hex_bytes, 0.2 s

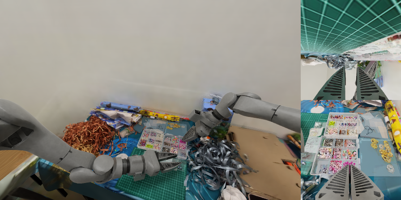R 204 591 480, -49 86 10, 21 1 98, 1. L 127 563 337, 91 29 29, -30 0 95, 33. Base. Camera 622, 0 54 84, 100 0 0

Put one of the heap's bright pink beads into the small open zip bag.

8387F478F8097F8801FFF800800800800800800C0A800800800
